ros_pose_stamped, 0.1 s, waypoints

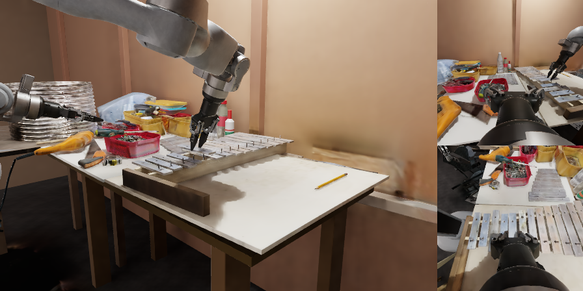R 593 -72 94, -3 43 -90, 100 6 0, 29. L 423 225 169, 95 -13 -27, -13 -99 -1, 102. Camera -57 -851 334, 67 70 -23, 72 -69 0
right_pose: {position: {x: 0.5932, y: -0.0719, z: 0.0936}, orientation: {x: -0.669, y: -0.709, z: -0.152, w: 0.163}}
right_gripper: {position: 0.0294}
left_pose: {position: {x: 0.4227, y: 0.2246, z: 0.1694}, orientation: {x: 0.794, y: -0.055, z: 0.604, w: 0.038}}
left_gripper: {position: 0.1018}

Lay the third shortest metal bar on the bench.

right_pose: {position: {x: 0.5835, y: -0.1439, z: 0.0998}, orientation: {x: -0.668, y: -0.711, z: -0.154, w: 0.159}}
right_gripper: {position: 0.0151}
